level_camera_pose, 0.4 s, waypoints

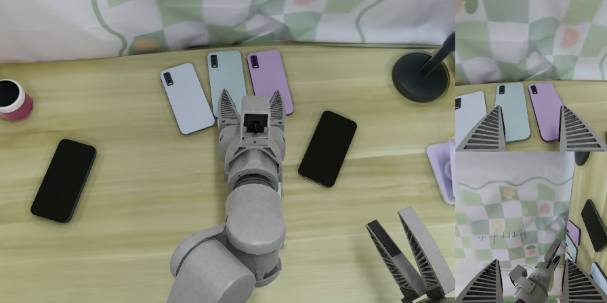R 247 593 91, -42 -2 91, -5 100 0, 95. L 61 692 334, 4 55 83, 100 -4 -3, 84. Camera 773, 3 95 32, 100 -3 0
R562648273458498591495600500095 L515673333504555583600496497084

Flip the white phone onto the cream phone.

R562648273458498591495600500096 L486679343473552581595499532085
